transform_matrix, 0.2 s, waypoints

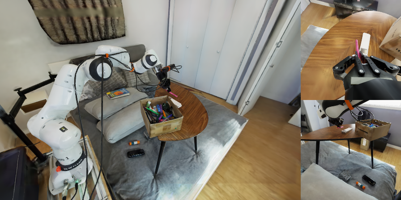R 755 72 64, 17 -58 -80, -95 -32 3, 9. Camera 135 -536 575, 47 66 -58, 81 -58 0
matrix: 0.274 -0.947 0.170 0.755 -0.748 -0.321 -0.581 0.072 0.605 0.032 -0.796 0.064; gripper: 0.009

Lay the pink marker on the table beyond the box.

matrix: 0.308 -0.895 0.322 0.783 -0.615 -0.445 -0.651 0.089 0.726 0.002 -0.688 0.029; gripper: 0.000
